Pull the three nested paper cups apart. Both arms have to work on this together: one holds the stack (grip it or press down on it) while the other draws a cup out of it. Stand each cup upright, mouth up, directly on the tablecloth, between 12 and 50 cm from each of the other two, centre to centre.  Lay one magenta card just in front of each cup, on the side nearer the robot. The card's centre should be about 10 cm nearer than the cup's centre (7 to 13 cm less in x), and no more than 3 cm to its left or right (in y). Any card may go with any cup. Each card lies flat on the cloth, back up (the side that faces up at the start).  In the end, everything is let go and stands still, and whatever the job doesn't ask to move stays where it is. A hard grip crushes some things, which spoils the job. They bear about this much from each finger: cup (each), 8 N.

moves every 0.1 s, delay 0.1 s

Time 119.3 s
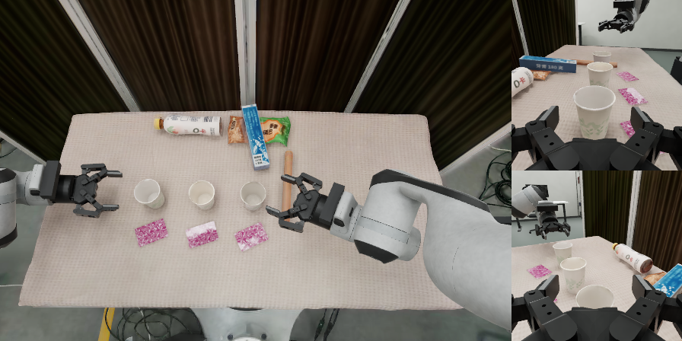C567 R511689314413521544545501589085e569574226 L410704320596526505505499400085e386599247

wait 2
R499501501
R499501501
R499501501
R499502501
R499502501
R499502501
R499502501
R499502501
R499502501
R499502501
R500501502
R500500502
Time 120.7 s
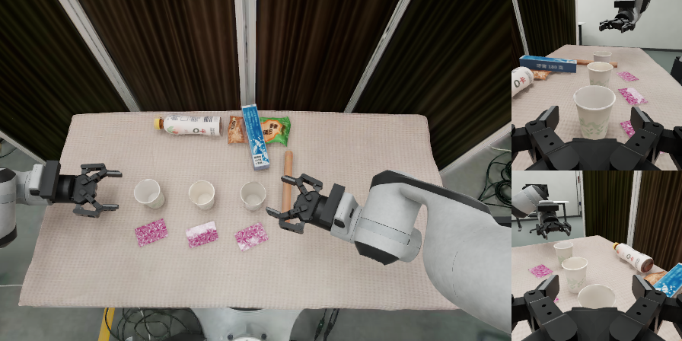C567 R511689313413521544545501589085e568573225 L410704320596526505505499400085e386599247

R500500502
R500499502
R500499502
R500499502
R500500502
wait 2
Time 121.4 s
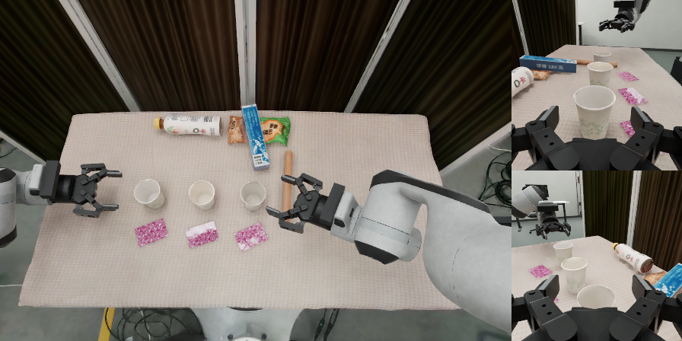C567 R511689314413521544545501589085e569573226 L410704320596526505505499400085e386599247

hold
hold
hold
hold
hold
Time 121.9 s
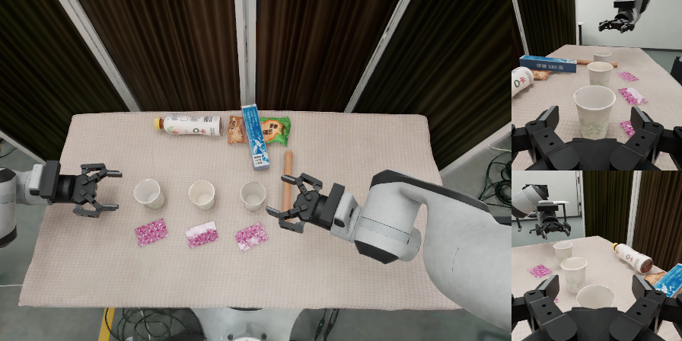C567 R511689314413521544545501589085e569574226 L410704320596526505505499400085e386599247

hold
hold
hold
hold
hold
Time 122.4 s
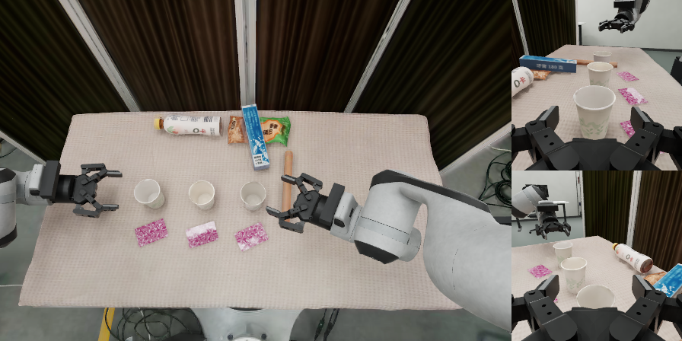C567 R511689314413521544545501589085e569574226 L410704320596526505505499400085e386599247

done
